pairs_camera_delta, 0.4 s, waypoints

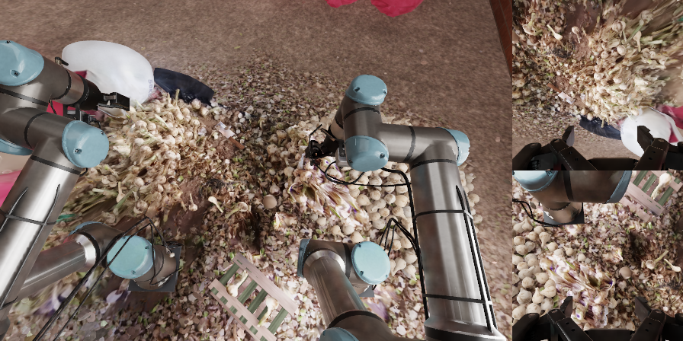R 218 -18 790, -4 48 88, -100 -10 1, 87. L -421 -185 742, 0 0 100, -100 -1 0, 87. Camera 1130, 0 -50 -87

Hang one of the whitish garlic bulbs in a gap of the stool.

R: position x=-160 y=+140 z=+52 rotation rx=-26.0 ry=+0.4 rz=+3.3
